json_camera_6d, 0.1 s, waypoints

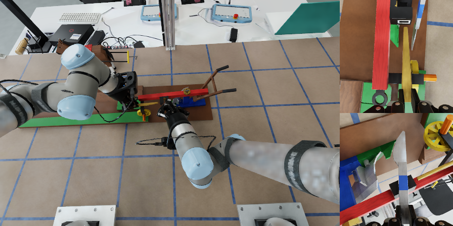R -4 -38 610, -25 -57 78, -93 -9 -36, 13. L -157 -40 653, 30 36 88, 12 91 -41, 14. Camera 696, -5 -41 -91
{"right": {"position": [-0.004, -0.038, 0.610], "rotation": [-0.275, 0.815, 0.510, -0.928, -0.087, -0.362], "gripper": 0.013}, "left": {"position": [-0.157, -0.040, 0.653], "rotation": [0.945, -0.230, -0.232, 0.120, 0.906, -0.407], "gripper": 0.014}}

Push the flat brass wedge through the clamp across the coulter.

{"right": {"position": [-0.004, -0.040, 0.612], "rotation": [-0.274, 0.814, 0.511, -0.928, -0.086, -0.362], "gripper": 0.000}, "left": {"position": [-0.158, -0.040, 0.653], "rotation": [0.942, -0.238, -0.236, 0.127, 0.904, -0.409], "gripper": 0.000}}
